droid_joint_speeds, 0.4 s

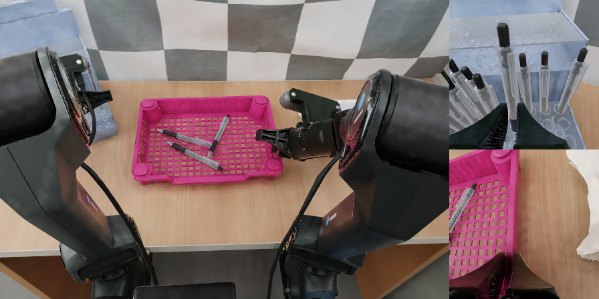R joints -21 78 -18 66 31 -73, 239 -132 43, 50 34 -80, 4 -93 -37, 7. L joints 21 81 -22 -4 -25 6, 319 299 109, 79 36 -49, 40 -92 -4, 9. Camera -192 1 581, 62 -3 -78, -2 -100 2

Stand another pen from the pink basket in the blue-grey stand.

[0.00, -0.01, 0.00, -0.01, 0.00, 0.02, 0.99, 0.06, 0.11, 0.05, 0.17, -0.16, -0.16, 0.97]
